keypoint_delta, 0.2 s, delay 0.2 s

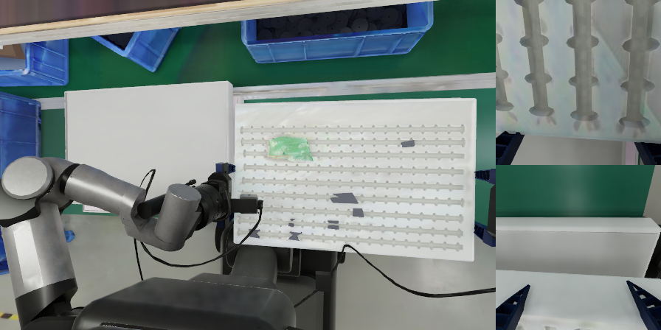R 352 835 -87, -22 97 14, -2 14 -99, 102. L -223 835 -74, 18 98 13, -2 13 -99, 102. Camera 995, -22 98 -1, 98 22 0

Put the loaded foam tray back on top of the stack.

R467501511487497498487496498 L488496510509497498512498498
